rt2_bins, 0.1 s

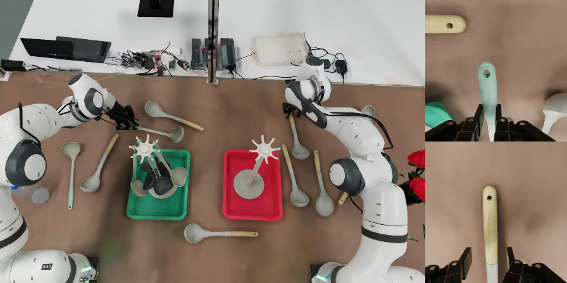R 743 -411 54, -14 -3 -99, 14 -99 1, 50. L 639 364 74, -9 -44 -89, 98 -18 -1, 19. Camera 25 -16 1267, 42 0 -91, 4 -100 2

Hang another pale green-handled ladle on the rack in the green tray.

0 128 128 128 128 128 128 110 138 131 136 138 124 108 255
